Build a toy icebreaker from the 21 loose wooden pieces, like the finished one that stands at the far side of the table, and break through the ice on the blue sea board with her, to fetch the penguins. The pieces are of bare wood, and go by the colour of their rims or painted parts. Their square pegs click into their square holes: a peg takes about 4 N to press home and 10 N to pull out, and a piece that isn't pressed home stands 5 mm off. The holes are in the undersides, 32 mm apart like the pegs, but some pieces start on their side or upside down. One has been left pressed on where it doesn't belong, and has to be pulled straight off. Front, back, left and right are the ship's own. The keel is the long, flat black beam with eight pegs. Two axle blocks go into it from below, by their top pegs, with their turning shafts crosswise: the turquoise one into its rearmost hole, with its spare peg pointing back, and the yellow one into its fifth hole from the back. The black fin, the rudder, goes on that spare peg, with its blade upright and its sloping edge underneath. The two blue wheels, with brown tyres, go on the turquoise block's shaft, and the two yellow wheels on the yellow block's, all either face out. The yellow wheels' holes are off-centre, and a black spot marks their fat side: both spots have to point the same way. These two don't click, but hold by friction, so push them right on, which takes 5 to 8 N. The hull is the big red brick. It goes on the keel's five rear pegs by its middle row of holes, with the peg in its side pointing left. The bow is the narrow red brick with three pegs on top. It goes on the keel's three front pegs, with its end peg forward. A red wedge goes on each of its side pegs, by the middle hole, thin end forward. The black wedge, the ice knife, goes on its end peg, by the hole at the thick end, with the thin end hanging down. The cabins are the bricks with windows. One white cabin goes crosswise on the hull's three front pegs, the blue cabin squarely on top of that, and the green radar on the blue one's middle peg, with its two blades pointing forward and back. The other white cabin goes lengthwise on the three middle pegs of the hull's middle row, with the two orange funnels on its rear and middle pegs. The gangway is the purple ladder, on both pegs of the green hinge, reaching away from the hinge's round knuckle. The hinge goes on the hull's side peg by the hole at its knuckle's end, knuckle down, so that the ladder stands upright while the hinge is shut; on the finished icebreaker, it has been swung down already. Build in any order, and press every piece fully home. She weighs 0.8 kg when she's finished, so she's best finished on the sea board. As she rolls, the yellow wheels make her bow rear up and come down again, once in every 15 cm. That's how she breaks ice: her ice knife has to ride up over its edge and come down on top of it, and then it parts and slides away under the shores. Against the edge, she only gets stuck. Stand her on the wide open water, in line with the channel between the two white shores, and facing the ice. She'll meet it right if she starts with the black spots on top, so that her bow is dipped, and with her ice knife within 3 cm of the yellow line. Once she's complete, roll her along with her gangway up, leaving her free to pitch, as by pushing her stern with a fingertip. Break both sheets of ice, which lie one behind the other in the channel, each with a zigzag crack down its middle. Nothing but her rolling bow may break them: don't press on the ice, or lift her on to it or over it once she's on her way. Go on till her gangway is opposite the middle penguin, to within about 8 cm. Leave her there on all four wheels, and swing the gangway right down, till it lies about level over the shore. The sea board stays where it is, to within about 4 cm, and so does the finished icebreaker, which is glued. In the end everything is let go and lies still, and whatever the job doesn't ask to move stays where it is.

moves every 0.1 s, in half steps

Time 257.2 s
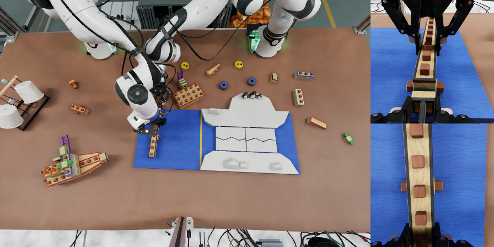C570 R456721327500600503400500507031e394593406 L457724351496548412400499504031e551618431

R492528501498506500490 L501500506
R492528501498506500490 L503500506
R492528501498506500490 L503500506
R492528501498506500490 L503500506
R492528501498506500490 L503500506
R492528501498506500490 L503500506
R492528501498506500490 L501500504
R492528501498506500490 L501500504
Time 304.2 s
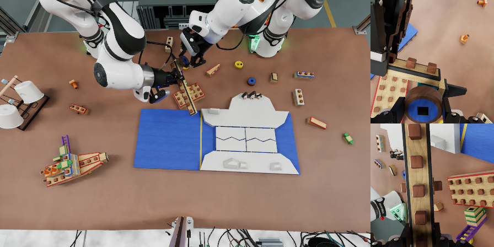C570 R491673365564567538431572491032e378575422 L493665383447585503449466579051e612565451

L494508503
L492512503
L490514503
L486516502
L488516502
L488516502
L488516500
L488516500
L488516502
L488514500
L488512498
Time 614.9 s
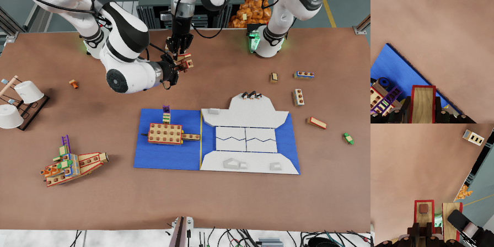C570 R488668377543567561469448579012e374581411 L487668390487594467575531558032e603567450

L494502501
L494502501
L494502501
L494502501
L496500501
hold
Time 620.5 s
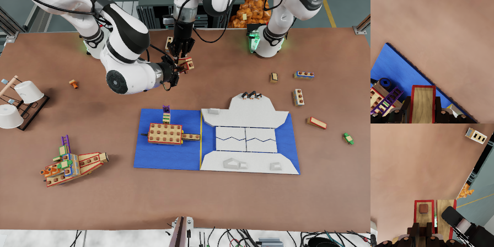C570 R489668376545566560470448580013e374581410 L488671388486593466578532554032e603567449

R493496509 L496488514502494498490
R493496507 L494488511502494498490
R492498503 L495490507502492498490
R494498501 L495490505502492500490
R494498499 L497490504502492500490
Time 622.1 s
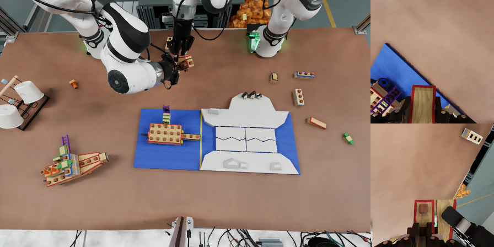C570 R489667378544565562469447579013e374581410 L488670390487593466576531556032e603567450

R493504493 L496496497
R493504493 L496498497
R493506493 L496500497
R493508493 L496500497
R493508493 L496500497
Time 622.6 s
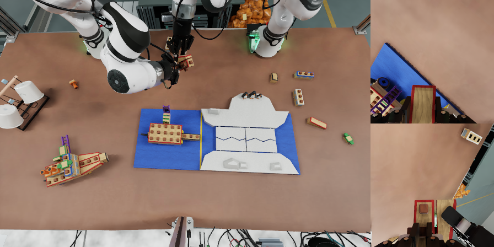C570 R489667378544565562468447579012e374581410 L488670390487593466576531557032e603567450

R493508493 L498500498
R493508493 L498500498
R493508493 L498500498
R493508493
R493508493
R493508493 L501504492
R493508493 L506508487
R493508493 L509512481
R493508495 L513516476
R493510495 L516520472
R494510497 L520524470
R494510501 L520524472
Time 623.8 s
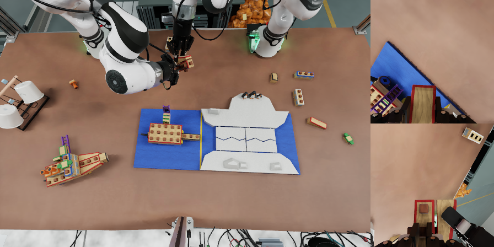C570 R489666377544566561469447579012e374581410 L488669388486593466575532557032e603567449

R494510503 L519526476
R493510505 L519524478503500496490
R493510505 L519524478507494495490
R493510507 L519524478507494495490
R493510507 L519526478505496493490
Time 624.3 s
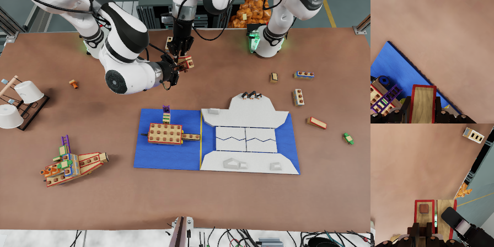C570 R489666376545566561469447579013e374581410 L488669388486594467574532560032e603567449

R493510507 L521526479497508496490
R493510507 L521526481488518498490
R493510507 L521526481488518498490
R495510507 L520524483490516499490
R497508508 L520518488502510500490
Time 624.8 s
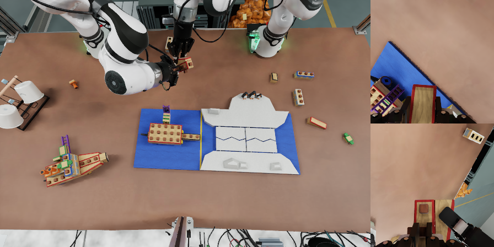C570 R488667376545566561470447579012e374581410 L488670387485593466575533557032e603567449

R497506510 L520514488510506501490
R499506508 L522516487501502494490
R499506508 L522520485488498486490
R497506510 L522518487491500489490
R497506510 L520518488497502494490
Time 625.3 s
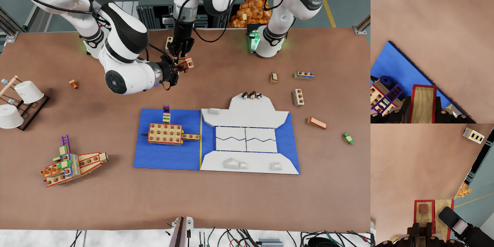C570 R488667376545566561470447579013e374581410 L488670387485593466575533557032e603567449

R495508507 L518518486
R495508507 L518518486
R495508507 L512508502503500494490
R495508507 L506498515503498494490
R495508507 L503494521503500494490
R493510505 L501490526503500494490
R494510501 L499492520
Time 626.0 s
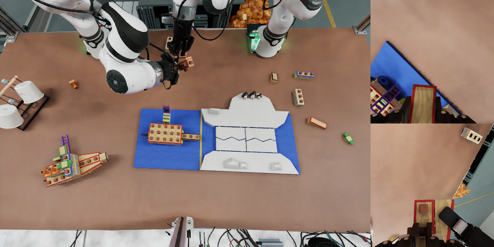C570 R489666377544565562469447579013e374581410 L488670388487594467574531559032e603567449

R494512497 L500494516
R493514495 L500496514
R493514493 L500496512
R493514493 L500496512
R493514493 L500496512
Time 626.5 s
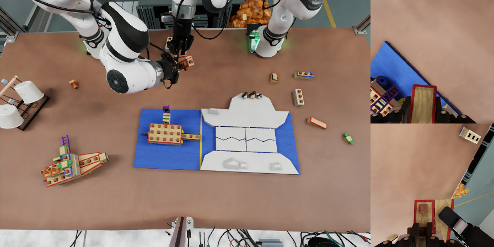C570 R489666378544565562468446578013e374581410 L488669389488594468574530560032e603567449

R493514491 L499498510
R493514489 L499498508
R494516487496502503490 L501498504
R494516485496502503490 L499498504
R494516485496502503490
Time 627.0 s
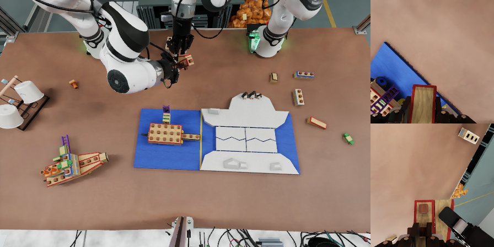C570 R489666379543564563468446578012e374581410 L488669390488594468575530559032e603567450

R494516485496502503490
R494514485496502503490
R494514485496502503490
R494514485496502503490
R494514483494502503490 L500498502500502500514
R494514483494502503490 L500498502500502500509
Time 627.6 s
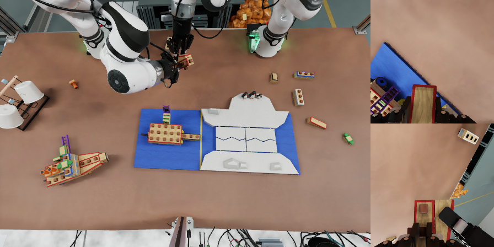C570 R488666379543565563468446577012e374581410 L488669390488594468575530559035e603567450

R494514483494504503490 L500498502500502500509
R498510484496504501490
R512496487 L496510501
R517490490 L498520502
R517488494 L498522502
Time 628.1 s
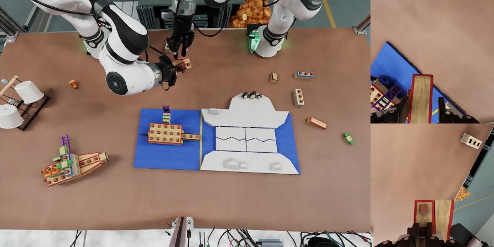C570 R486669377542567562470446579012e374581410 L489666390488594467576530558041e604567451

R515488496 L496522503
R512490500 L496520501
R508490499 L494516501
R506492499 L494514501
R504492499 L494510501
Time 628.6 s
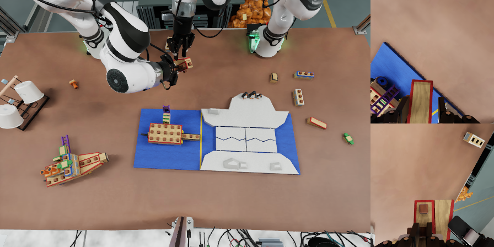C570 R487668377543567560470448580012e374581411 L489668390488594467576529558041e603567450

R504494499 L494506501
R502494500
R502496500499496494490 L499484504
R502496502495492489490 L503466510
R500496502485482476490 L510442517
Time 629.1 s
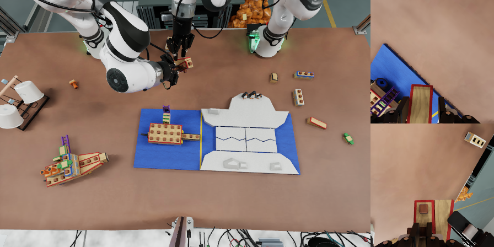C570 R488668377543567560466450580013e374581411 L488669391488594468576529558041e603567450

R498498502476476467490 L515416526
R496502503464466455490 L544406516498498500517
R491508507454462450490 L572406506498498500517
R486512512449458447490 L617414481500496500515
R485514518446456448490 L656426462502496498500
